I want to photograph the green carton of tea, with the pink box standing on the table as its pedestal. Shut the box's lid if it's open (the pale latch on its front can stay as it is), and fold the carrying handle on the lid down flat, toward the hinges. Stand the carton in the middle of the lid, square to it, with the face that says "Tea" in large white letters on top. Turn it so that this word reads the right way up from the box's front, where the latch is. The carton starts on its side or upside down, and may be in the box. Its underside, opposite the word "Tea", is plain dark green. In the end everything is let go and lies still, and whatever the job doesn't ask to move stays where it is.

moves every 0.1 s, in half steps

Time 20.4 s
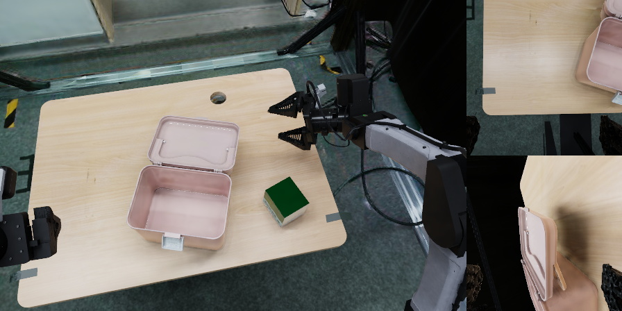C562 R525669364409536518532592479094 L418626285493588548599499516094

R472516482492488514500
R472516482492488512500
R472516480492488512500
R476514483493488510500
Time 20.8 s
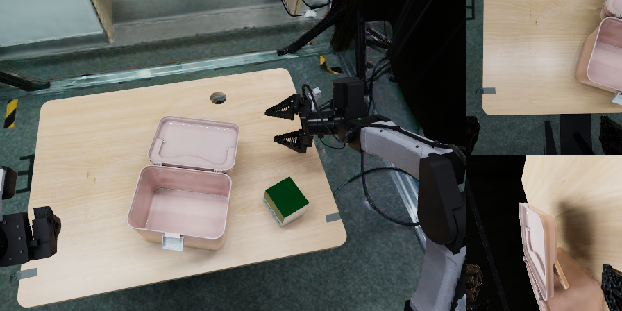C562 R522671363407533515529593476094 L418626285493588548599499516094

R481510484495490509500
R485508486496490507500
R487506488498492506500
R487508488498492506500
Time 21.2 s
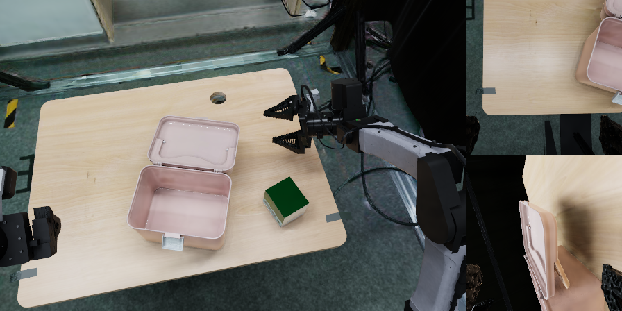C562 R522671363407532515528593476094 L418626285493588548599499516094

R487508488498492506500
R487508488498492506500
R487510486496492505500
R487510486496492505500
